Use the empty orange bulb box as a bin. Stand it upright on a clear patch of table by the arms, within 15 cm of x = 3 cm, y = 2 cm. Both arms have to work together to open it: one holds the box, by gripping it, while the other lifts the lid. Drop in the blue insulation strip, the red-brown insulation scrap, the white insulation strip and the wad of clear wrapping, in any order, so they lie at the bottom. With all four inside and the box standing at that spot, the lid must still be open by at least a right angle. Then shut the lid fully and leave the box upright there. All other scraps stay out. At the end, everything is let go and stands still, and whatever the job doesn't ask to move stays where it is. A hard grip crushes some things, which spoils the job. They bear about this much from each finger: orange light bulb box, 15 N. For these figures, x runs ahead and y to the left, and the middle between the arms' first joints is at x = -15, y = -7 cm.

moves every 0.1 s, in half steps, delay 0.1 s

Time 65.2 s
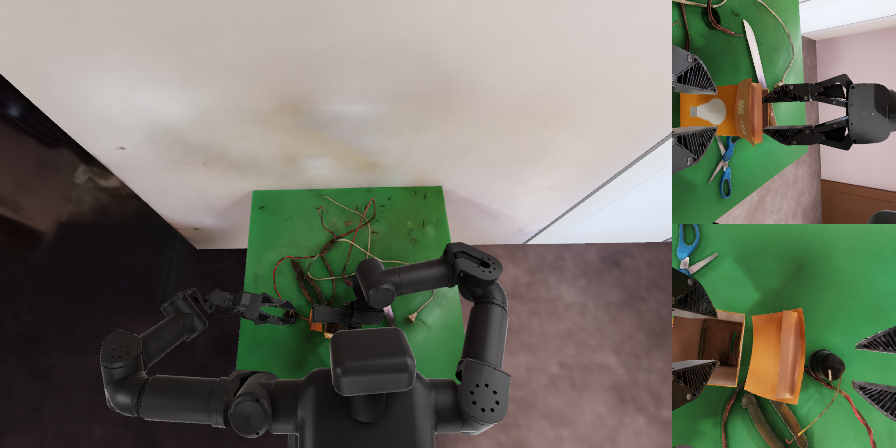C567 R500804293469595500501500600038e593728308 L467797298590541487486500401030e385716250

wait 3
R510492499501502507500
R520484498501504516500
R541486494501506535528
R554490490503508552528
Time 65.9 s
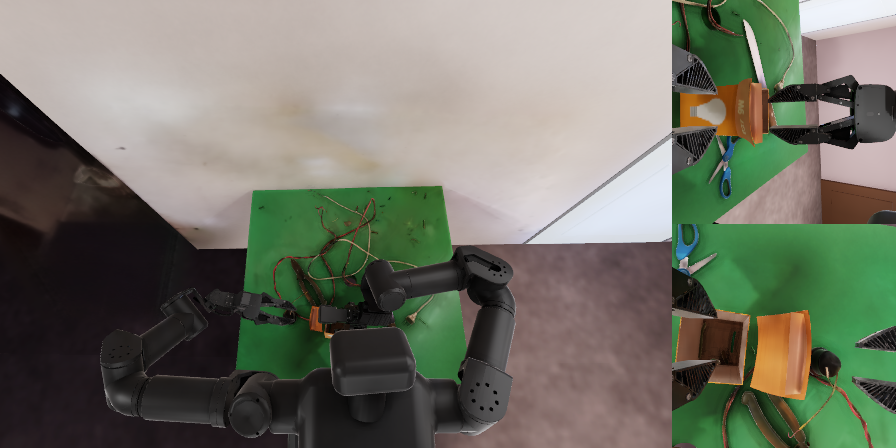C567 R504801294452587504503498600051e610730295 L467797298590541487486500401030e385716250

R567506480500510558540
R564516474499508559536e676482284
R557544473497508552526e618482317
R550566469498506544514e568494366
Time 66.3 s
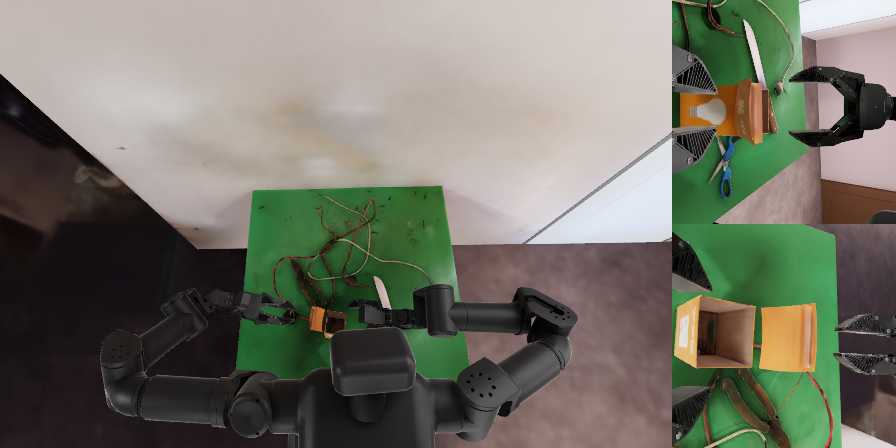C567 R511802294422562510509496599091e635733270 L467797298590541487486500401030e385716250

R539568471495504527505e527506427
R524554482493504513500
R507522496497502506500
R504512496
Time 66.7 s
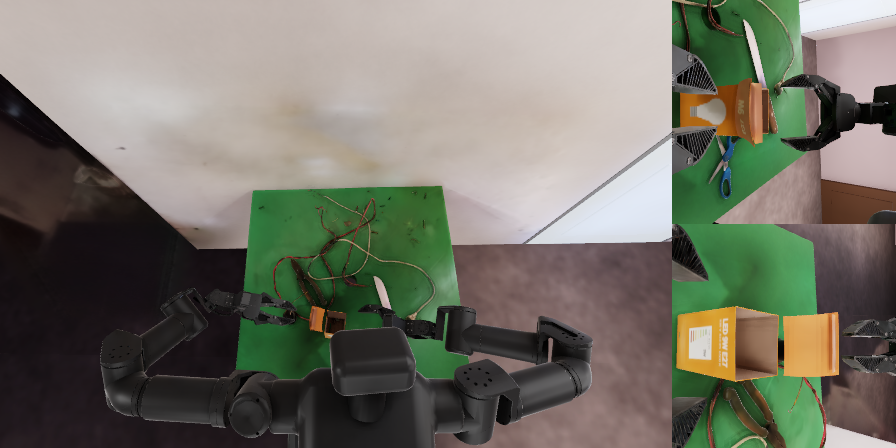C567 R515810291417555510511500599094e640733259 L467797298590541487486500401030e385716250

hold
hold
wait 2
R486512503
R473520504500500497500
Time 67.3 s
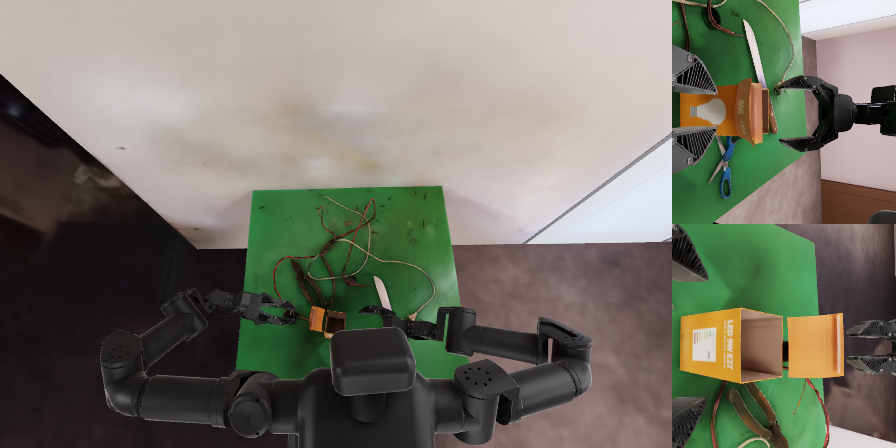C567 R514811291417555510511500599094e639735260 L467797298590541487486500401030e385716250

R452530505
R439536506499500496500
R443536504
R453530506
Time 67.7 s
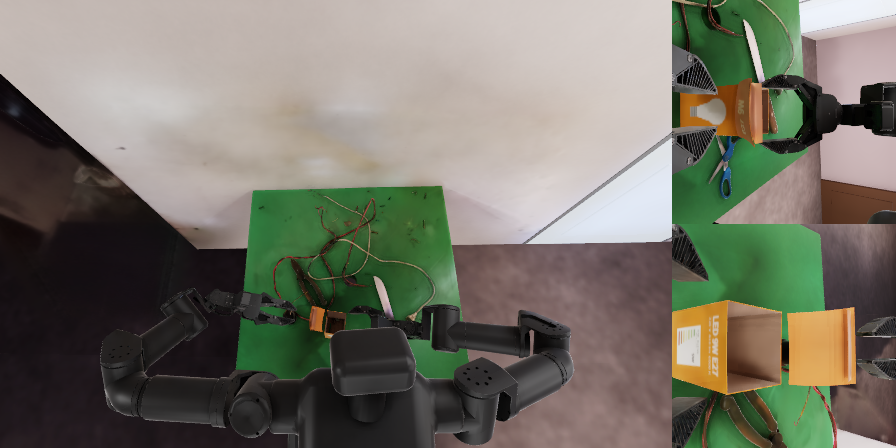C567 R503819292418557509511500599094e632744267 L467797298590541487486500401030e385716250

R463532508
R466530505
R473526504
R480522502
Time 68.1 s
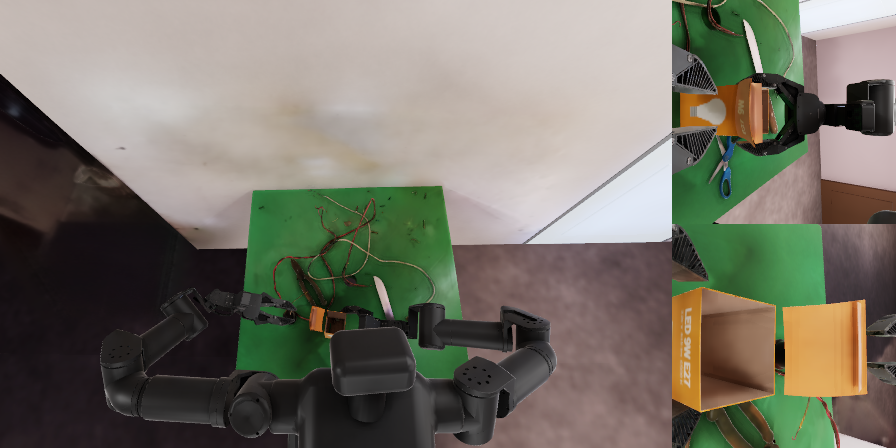C567 R497824293418557509511500599094e627749270 L467797298590541487486500401030e385716250

R490512501500500497495
R496504501501500499495
R499498501500500500494e500504494
R499498501500502500494
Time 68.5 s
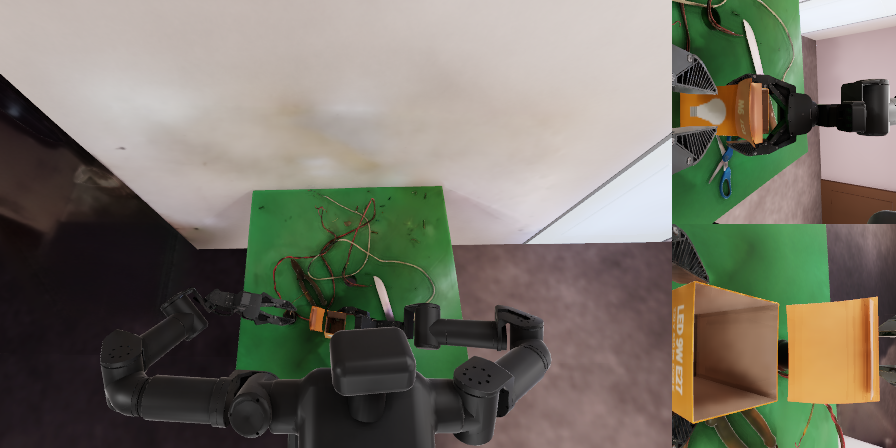C567 R496825293419558509511500599089e625751271 L467797298590541487486500401030e385716250

R499498501500502500494
R499496501501500501494
R500498500500500500494
R501502501500500500494
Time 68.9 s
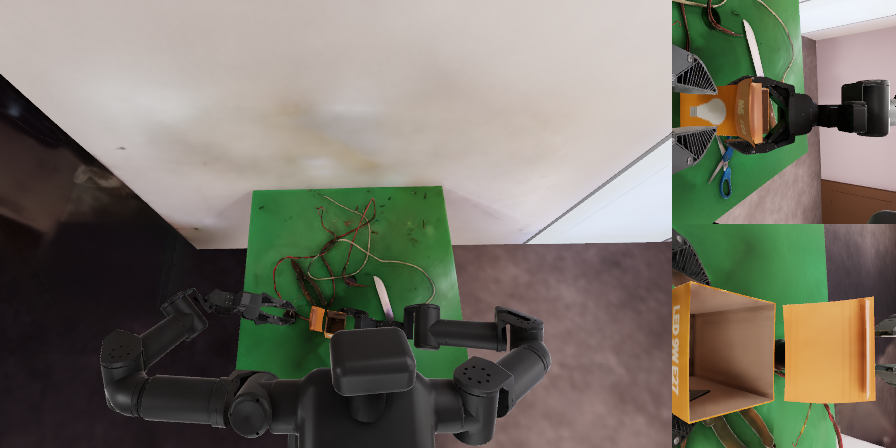C567 R496825293419558509511500599082e625751270 L467797298590541487486500401030e385716250

R501500501500500500494
R501500501500500500494
R501502501500500500494
R500500500500500500494
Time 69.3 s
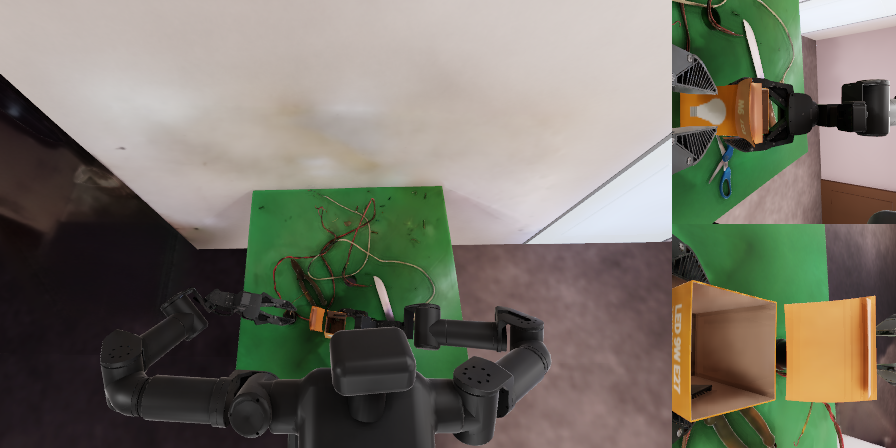C567 R496825293419557509511500599076e625751270 L467797298590541487486500401030e385716250

R500500500500500500494
hold
hold
hold
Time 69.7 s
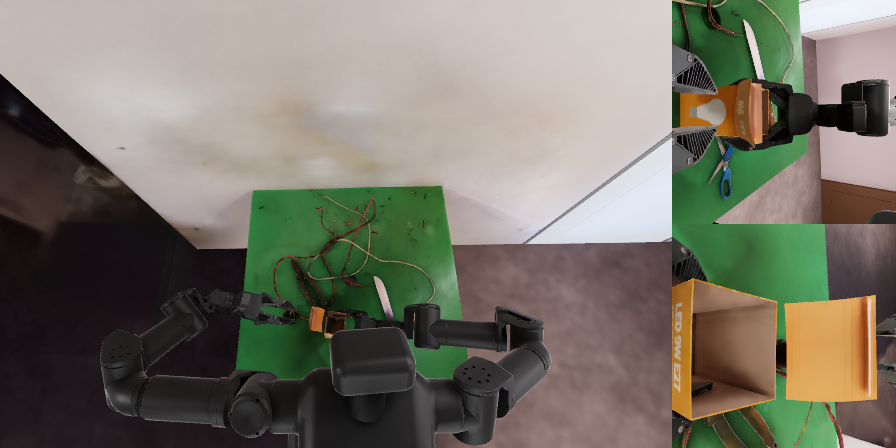C567 R496825293419557509511500599074e625751270 L468797298590541488487501401030e386716253

R500500500500500500507 L517506498
L533512496500502497500
L553522488499504496500
L561532486497502494500
L561512483498502507500
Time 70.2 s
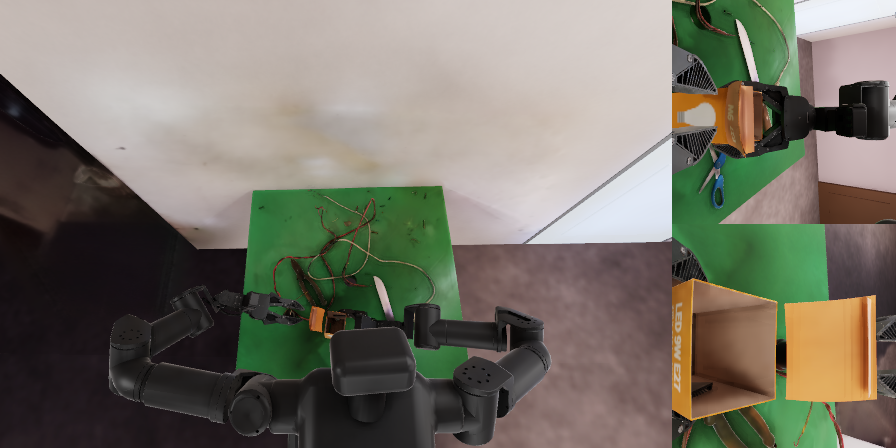C567 R496825293419557509511500599074e625751270 L478801297591540487486501401030e387714258

L557490481501504521500
L567466494507502527500
L569468497509500533500
L575474494509502533500
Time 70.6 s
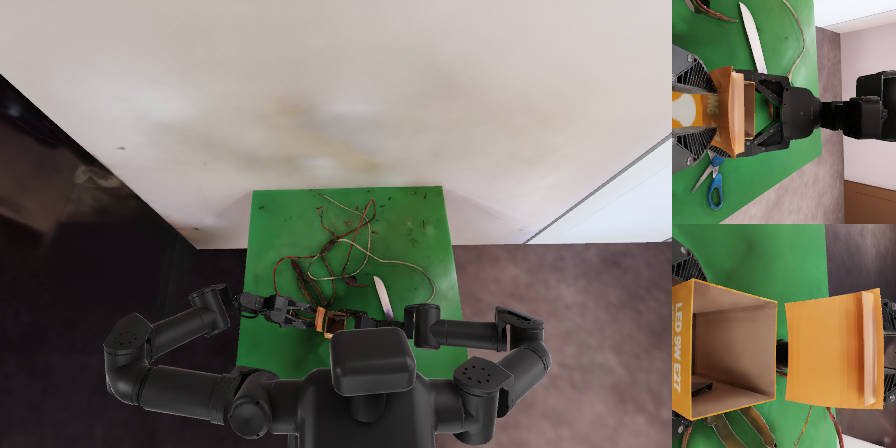C567 R496825293419557509511500599074e625751270 L488799295581557488486499401030e388710261

L577480490508504531500
L570500486506504533500
L564516483506504533500
L544524483504506524500
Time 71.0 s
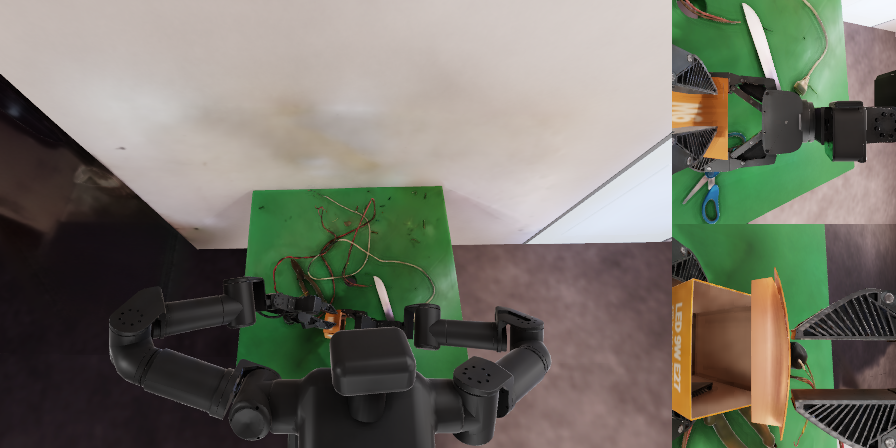C567 R496825293419557509511500599074e625751270 L503800294564576492487501401030e395701276

L526522486502506517500
L509514495500502508500
L506504494
L502502496
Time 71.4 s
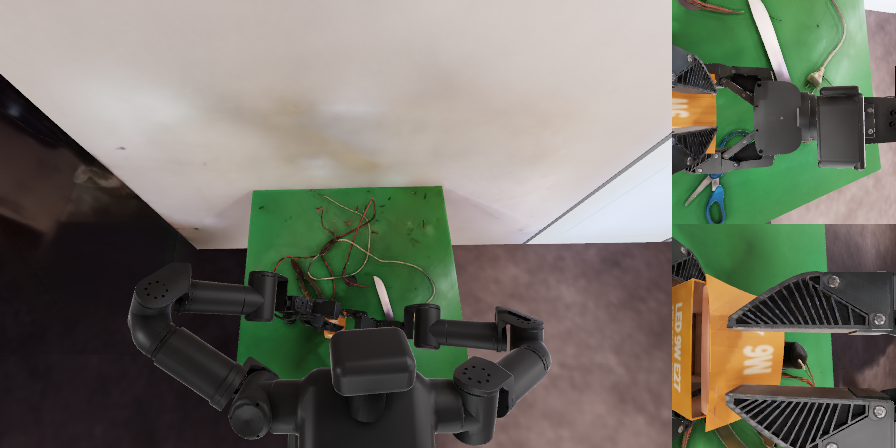C567 R496825293419557509511500599074e625751270 L505802293560580491485500401030e401698286

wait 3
L501502501
L501506501
L501508501
L500508500
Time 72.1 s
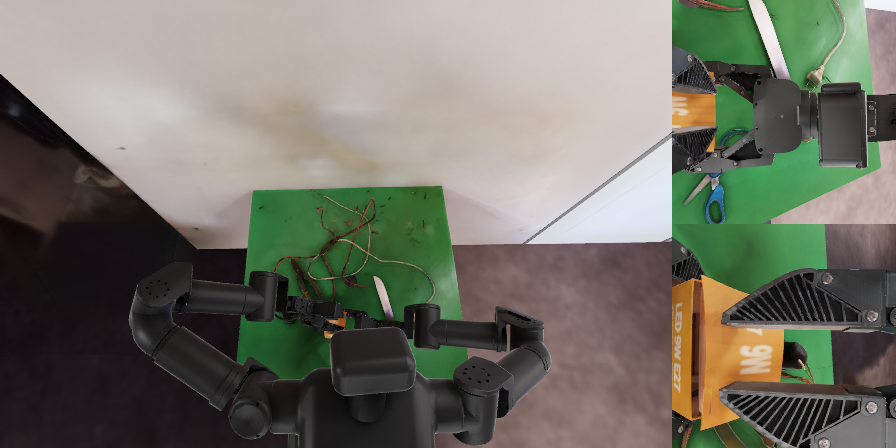C567 R496825293419557509511500599074e625751270 L505803293560579491485500401030e402698287

L500508500
L500508500
L501508499
L501510499
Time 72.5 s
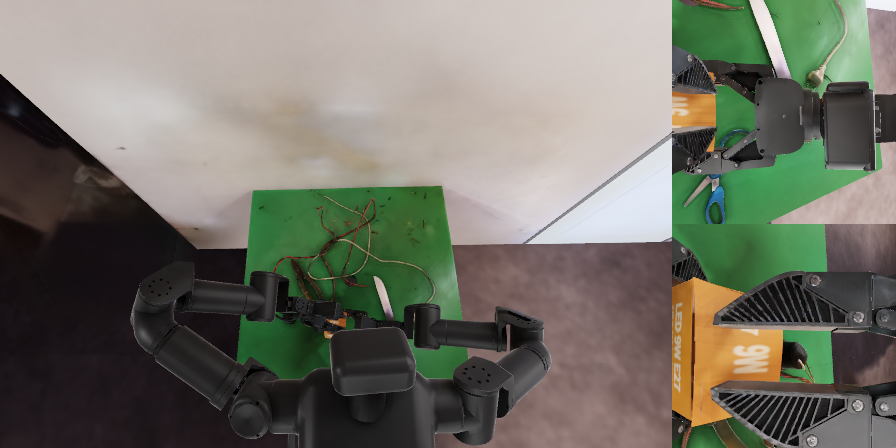C567 R496825293419558509511500599074e625751270 L506804293560579491485500401030e402699287

L500500500
L500500500
L500498500
L500500500
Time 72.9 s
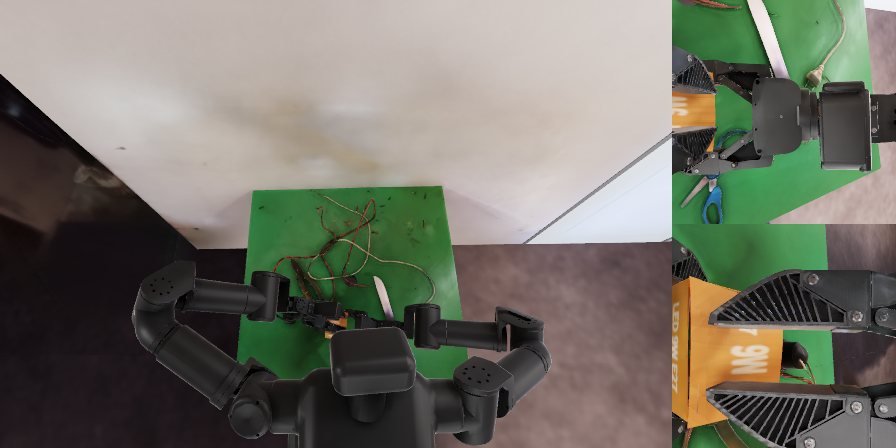C567 R496825293419558509511500599074e625751270 L506804293560579491485500401030e403699288

hold
hold
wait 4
R500498500500500500526 L493486501
R500498500500500500526 L489472505
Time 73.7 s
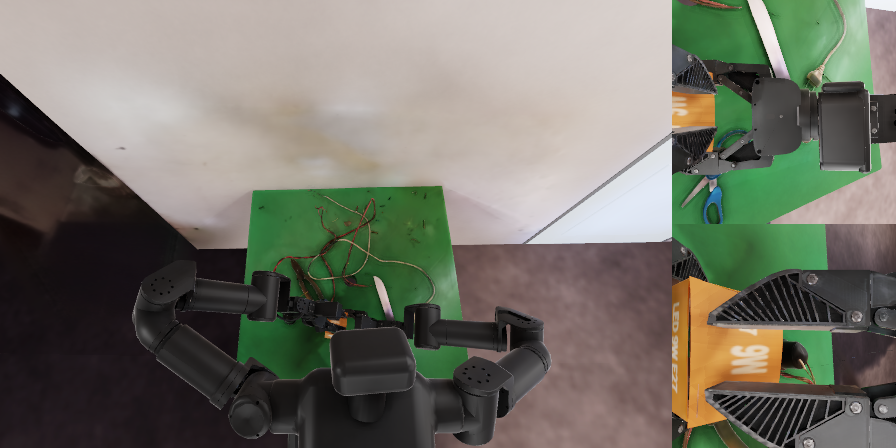C567 R496825293419557509511500599078e625751270 L506803293560580491484500401030e401698286

R500500500500500500522 L476462515500500497506
R501500501500500500509 L464458523500500497506
R518494499 L447466540501498499523
R535488496 L435476551503498500520
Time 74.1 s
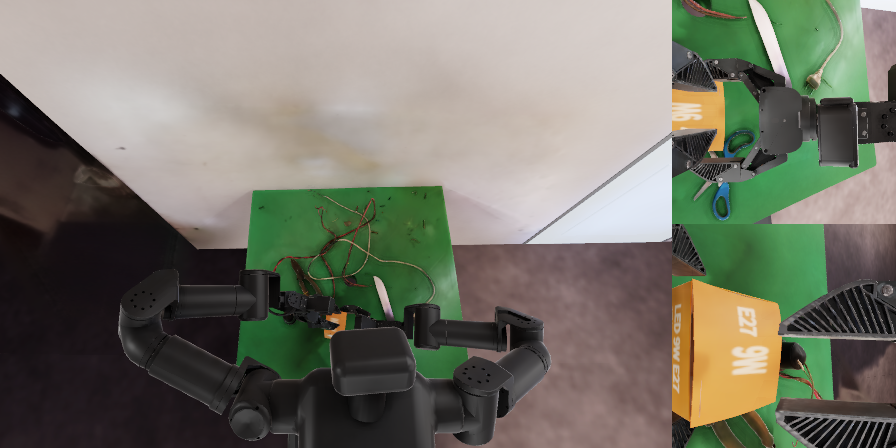C567 R498824293418557510511500599100e628748268 L497796298560579490483500401044e395697275

R562478493 L429482559503498500533
R577468487 L429482559501498499523
R585462499500496497500 L435484554501498499528
R582458507499492499500 L441486548501496499518
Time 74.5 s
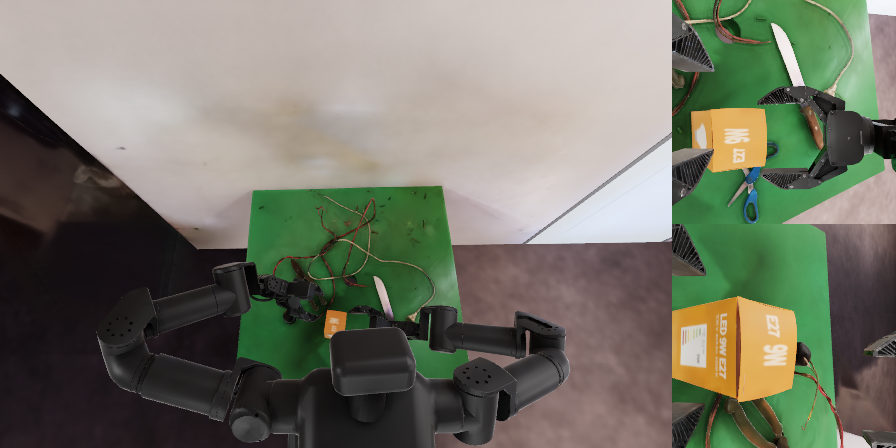C567 R510818291418557507510501600100e635740263 L485793307560579490483500401073e390699266

R576458524501488499506 L461490535500498500516
R571460531501486499506 L475494524500498500509
R552470531503490500507 L489498508500500500505
R536482526501496499500 L496498504
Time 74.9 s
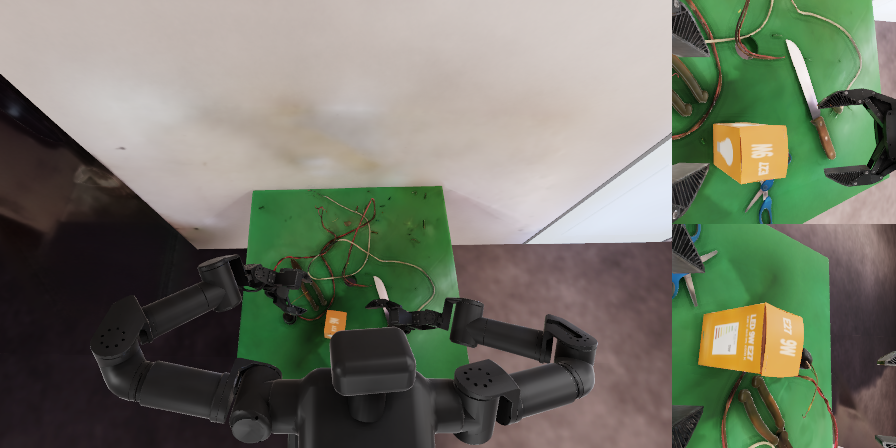C567 R524810296418557500500500600106e641730258 L479791312560579491484500401090e388700263

R517492512
R507498507
R504502502
R504502502
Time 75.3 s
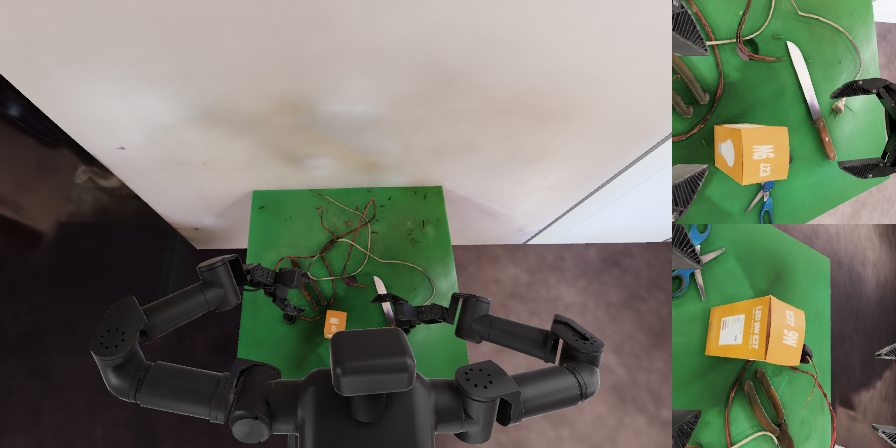C567 R525809297418557500500500600108e642728258 L479791312560579491484500401090e388700262

R504502502
hold
hold
hold
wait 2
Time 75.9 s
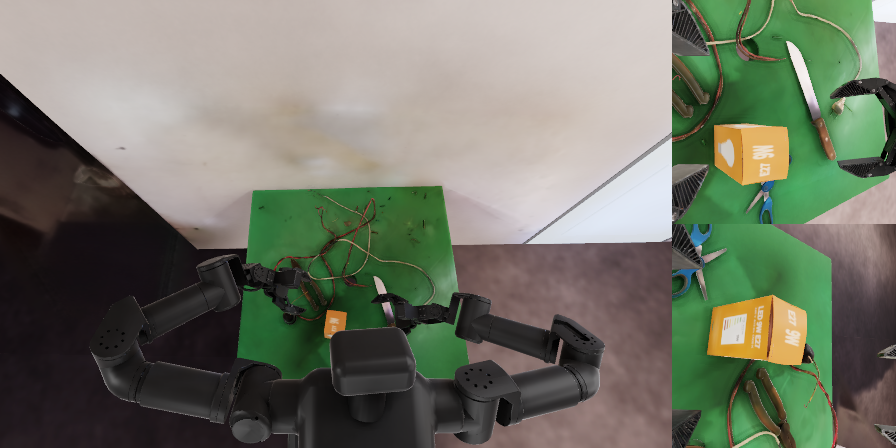C567 R525810297418558500500500600108e642728258 L479791312560579491484500401090e388700262

hold
hold
hold
hold
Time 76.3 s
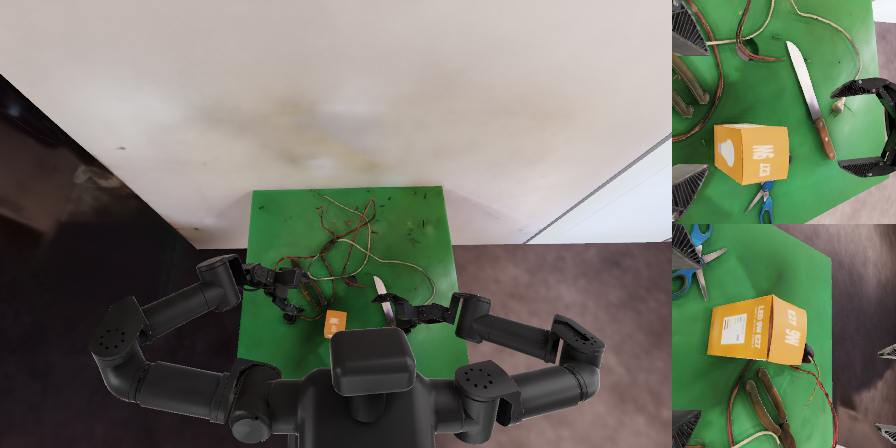C567 R525809297418558500500500600108e642728257 L479791312560579491484500401090e388700262

hold
hold
hold
hold
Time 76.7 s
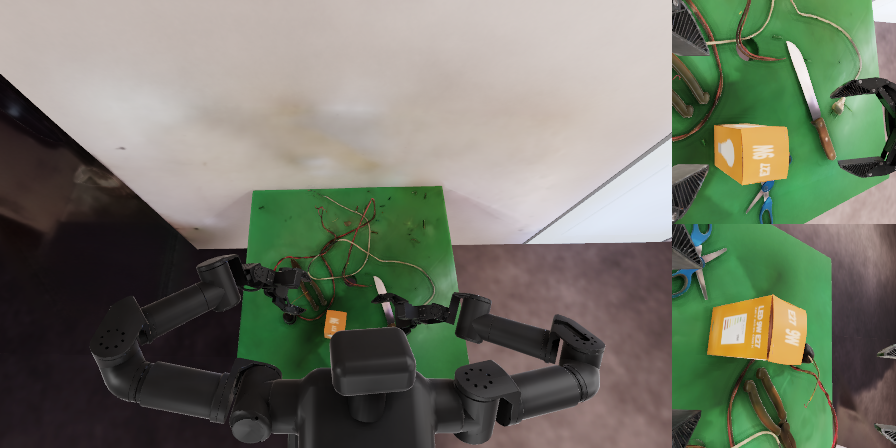C567 R525809297418558500500500600108e642728257 L479791312560579491484500401090e388700262

done
